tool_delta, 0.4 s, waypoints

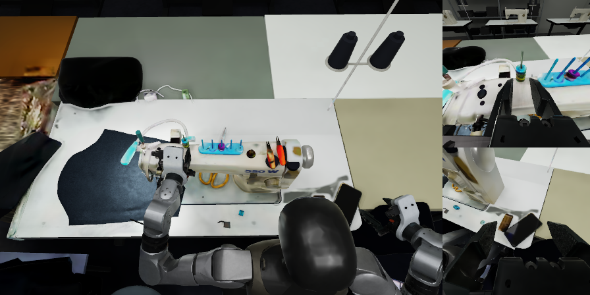R 436 753 185, -32 61 72, 93 5 37, 82. L -111 681 333, 11 35 93, 99 0 -12, 26. Camera 937, 0 90 45, 100 0 0

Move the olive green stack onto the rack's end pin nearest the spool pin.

R500500500 L498498525500500500499
